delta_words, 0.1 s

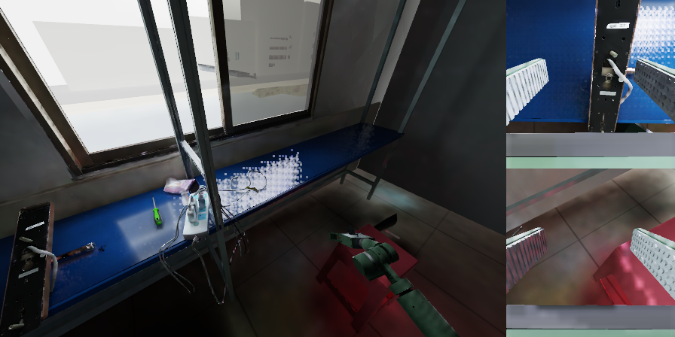R 424 770 551, 1 70 71, 100 1 -2, 85. L -717 355 259, -21 93 32, 83 -1 56, 85. Base. Head 0 34. Camera 581, -1 55 84, 100 2 0

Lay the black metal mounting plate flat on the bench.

R right 0 B509496490
